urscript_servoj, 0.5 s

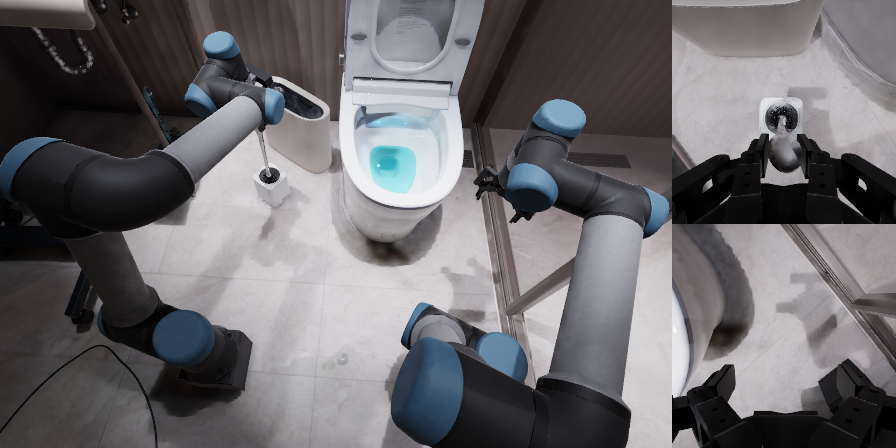R joints -204 -117 116 -90 -90 17, 333 -352 468, 1 -1 -100, -66 -75 0, 85. L joints -196 -73 91 -117 -93 19, 641 296 388, 13 -10 -99, -58 -82 0, 26. Camera -156 2 1195, 50 3 -87, 7 -100 0
servoj([-3.5565, -2.0363, 2.0235, -1.5737, -1.5750, 0.2976]) # right
rq_move(0) # right
servoj([-3.4127, -1.2806, 1.5928, -2.0414, -1.6309, 0.3387]) # left
rq_move(178) # left

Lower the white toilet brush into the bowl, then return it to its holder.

servoj([-3.4138, -1.2600, 1.6383, -2.1070, -1.6312, 0.3377]) # left
rq_move(254) # left
